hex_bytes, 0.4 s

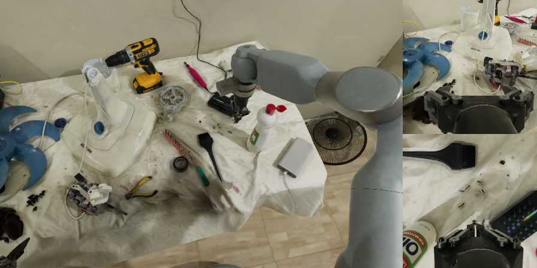R 133 828 544, 0 100 0, -35 0 94, 4. L -473 681 114, 13 60 79, 99 1 -17, 102. Camera 846, 0 86 51, 100 0 0

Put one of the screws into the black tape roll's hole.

8007FE690800800800FDA800800800800800800000
